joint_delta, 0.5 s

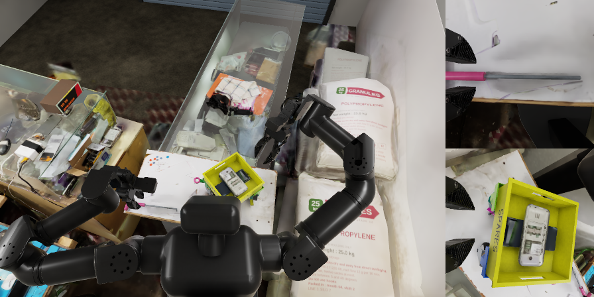R joints -129 -50 134 -86 -56 -25 90, 399 -203 164, -41 41 -82, 71 71 0, 38. L joints -120 99 -118 -153 0 45 -88, 263 307 45, -1 -9 -100, -99 16 0, 32. Camera -159 -7 1091, 55 -3 -84, -2 -100 3

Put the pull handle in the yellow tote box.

R499501501500499499500499 L522496476501487500532499
